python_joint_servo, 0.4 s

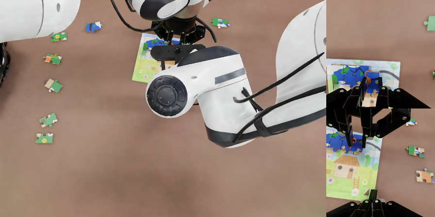R joints 48 29 8 -123 -59 144 107, 361 -87 19, 44 -15 -88, -1 -99 16, 0. L joints -50 57 -4 -67 5 120 -47, 470 -53 31, -2 5 -100, -13 -99 -5, 23. Camera -4 -24 866, 33 0 -94, 3 -100 1
right.servo_j([0.845, 0.505, 0.140, -2.148, -1.035, 2.516, 1.859])
right.gripper.move(0.000)
left.servo_j([-0.873, 0.989, -0.065, -1.171, 0.083, 2.098, -0.826])
left.gripper.move(0.023)

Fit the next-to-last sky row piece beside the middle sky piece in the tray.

left.servo_j([-0.898, 1.016, -0.045, -1.128, 0.115, 2.081, -0.830])
left.gripper.move(0.013)
